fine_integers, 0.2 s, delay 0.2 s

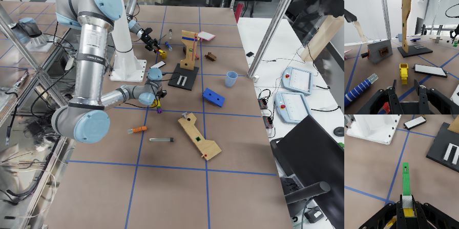R 266 -356 70, -6 25 -97, 96 27 1, 27. L 211 220 52, 74 -45 -50, -52 -85 0, 55. Camera 414 -1141 1008, -3 58 -82, 100 6 0
26553,-35643,6962,-17749,-23336,-2411,2692,21058,21952,5213,24193,-6804,13927,5490

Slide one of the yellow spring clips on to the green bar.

26579,-35768,7812,-17758,-23332,-2399,23,21077,21931,5198,24179,-6800,13942,5480
